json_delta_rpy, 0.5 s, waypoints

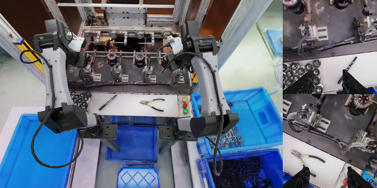R 256 -158 292, 41 19 -89, 42 -91 -1, 45. L 255 264 289, 43 -7 -90, -14 -99 1, 35. Camera -199 -24 856, 46 1 -89, 3 -100 0

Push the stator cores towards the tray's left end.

{"right": {"position": {"x": 0.6, "y": 0.7, "z": 0.6}, "rotation": {"roll": 0.2, "pitch": -0.2, "yaw": 0.1}}, "left": {"position": {"x": 0.1, "y": 1.3, "z": 0.3}, "rotation": {"roll": 0.6, "pitch": -0.2, "yaw": 0.0}, "grip": 0.38}}
